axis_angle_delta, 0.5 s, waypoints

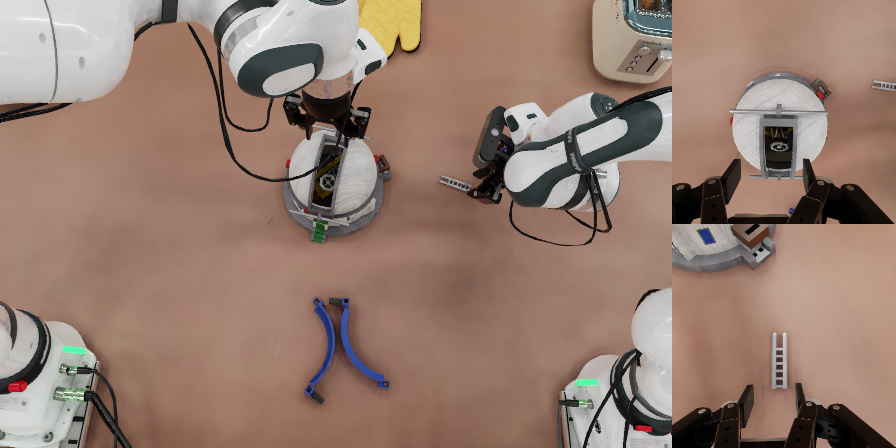R 400 -284 37, 10 36 -93, 95 -30 -1, 46. L 376 19 233, 1 -1 -100, -18 -98 0, 65. Camera -143 -27 1090, 38 3 -92, 6 -100 0

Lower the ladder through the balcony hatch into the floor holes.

right position: 0.6 1.1 -2.0; rotation: 0.36 -0.50 -0.79 1.6; gripper: 4.6
left position: 0.0 0.0 0.0; gripper: 6.5
